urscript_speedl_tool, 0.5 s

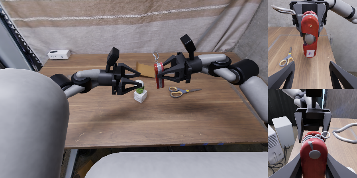R 90 293 363, -98 19 -9, -10 -1 100, 31. L 15 319 354, 99 13 6, 6 0 -100, 55. Base. Camera 571, 0 72 69, 100 0 0

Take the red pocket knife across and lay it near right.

speedl(in_tool([-0.162, 0.000, -0.131, 0.02, -0.92, -0.04]), a=5) # right
rq_move(202) # right
speedl(in_tool([-0.032, -0.007, -0.034, -0.12, 0.25, -0.01]), a=5) # left
rq_move(114) # left
set_base([0.000, 0.000, 0.000])
